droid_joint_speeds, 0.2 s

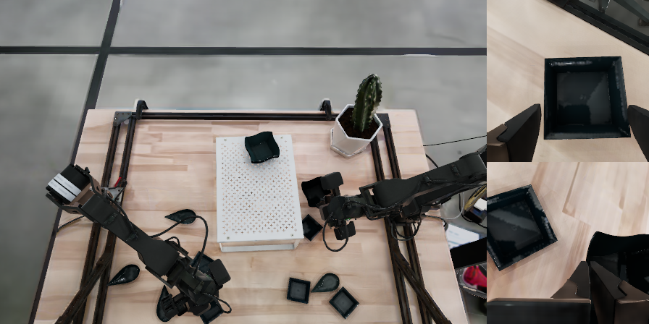R joints 12 65 28 -25 21 -16, 11 -205 73, 27 50 -82, 85 27 45, 0. L joints -34 106 63 -21 8 21, -262 128 62, -38 -30 -88, -55 83 -5, 60. Camera -305 24 1040, 43 0 -90, 1 -100 0

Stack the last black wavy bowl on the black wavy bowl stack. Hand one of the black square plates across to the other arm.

[0.18, -0.06, 0.14, -0.25, 0.26, 0.18, 1.00, 0.03, -0.09, 0.12, -0.23, -0.12, -0.03, 0.39]
